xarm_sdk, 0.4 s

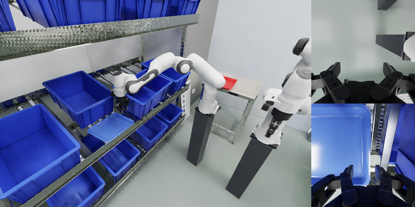R 641 -668 116, -2 -1 -100, -98 -18 2, 45. L 324 249 299, -4 -2 -100, -100 -1 4, 85. Camera 1141 234 850, -58 -60 -56, -72 70 0
right.set_servo_cartesian([641.1, -667.5, 115.9, 179.1, -0.2, -79.5])
right.set_gripper_position(448)
left.set_servo_cartesian([324.3, 249.0, 298.8, 177.6, -1.1, -89.5])
left.set_gripper_position(849)

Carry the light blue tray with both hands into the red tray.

right.set_servo_cartesian([630.6, -678.3, 42.8, 179.7, -0.2, -79.6])
right.set_gripper_position(399)
